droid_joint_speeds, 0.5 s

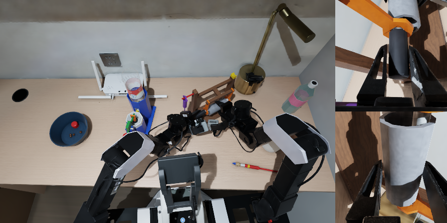R joints 13 103 -30 -51 4 -96, 404 -214 76, 81 30 -50, 46 19 87, 40. L joints -51 132 -71 -49 5 55, 372 -127 86, 62 -73 -30, -65 -26 -71, 20. Camera 1 15 851, 47 -1 -88, -12 -99 -5

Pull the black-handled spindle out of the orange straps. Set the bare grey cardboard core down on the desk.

[0.00, 0.01, 0.00, -0.01, 0.00, 0.00, 0.72, 0.04, -0.11, 0.26, -0.15, -0.04, 0.02, 1.00]
